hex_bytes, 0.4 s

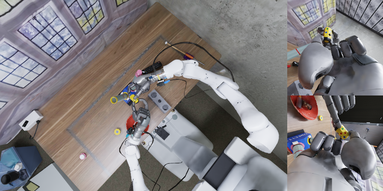R -55 802 133, -40 6 -91, 64 -70 -33, 28, tips -47 -143 236, -46 -183 236, -17 -140 135, 2 -140 134, 18 -144 125. L -37 833 112, -48 -46 74, 85 -45 27, 27, tips -60 146 227, -59 185 228, -28 144 137, -6 147 132, 11 152 128. Camera 1123, 0 98 17, 100 0 0

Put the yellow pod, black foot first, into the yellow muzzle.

8007F27FB801801806FFF80080080080080080080080080080080080080080080080B80B8047FE8157F06F77BA77A81B7CF879814800800800800800800800800800
